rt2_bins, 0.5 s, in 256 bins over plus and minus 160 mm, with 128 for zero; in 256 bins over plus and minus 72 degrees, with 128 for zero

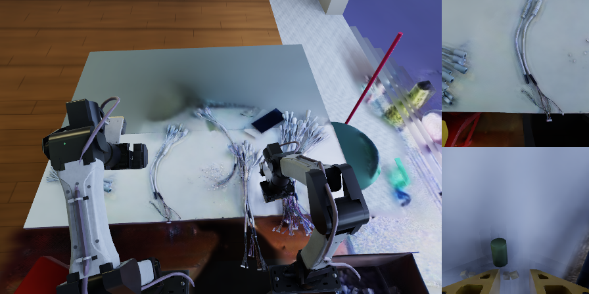R 266 -175 14, -3 1 -100, 22 -98 -1, 18. L 270 277 317, 46 1 -89, 1 -100 -1, 94. Camera -113 25 908, 57 -2 -82, -5 -100 -1

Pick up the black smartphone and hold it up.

0 129 128 133 128 128 128 204 128 128 128 128 128 128 0
